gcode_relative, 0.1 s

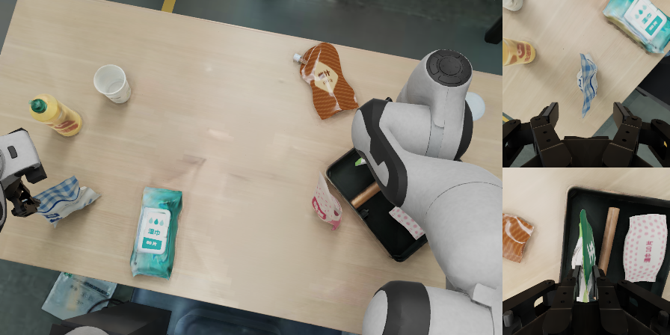R 603 -290 191, -5 -5 -100, -52 -85 7, 14. L 318 414 273, 0 0 -100, -78 -63 0, 66. Camera 258 -43 1300, 18 4 -98, 22 -98 0

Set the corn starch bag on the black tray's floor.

T1 G91 G1 X0.2 Y0.4 Z-3.9 A0.0 B0.0 C0.0 S0.0
